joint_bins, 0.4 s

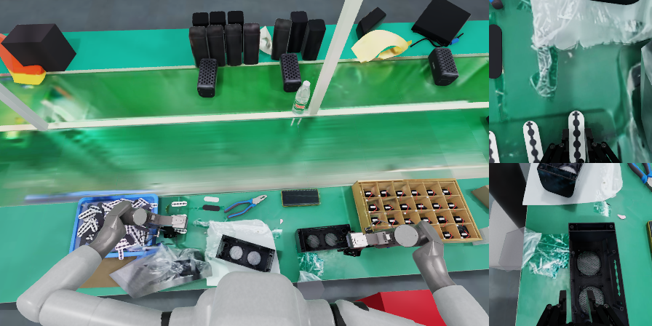R joints 60 112 -84 -112 34 -17 68, 215 -353 133, 1 58 -81, 100 2 3, 25. L joints -91 75 122 -101 -23 1 -54, 324 282 21, -6 -42 -90, -99 15 -1, 20. Camera 79 15 1177, 43 -2 -90, -5 -100 0

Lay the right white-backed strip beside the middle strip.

128 128 128 128 128 128 128 95 128 128 128 128 128 129 128 115
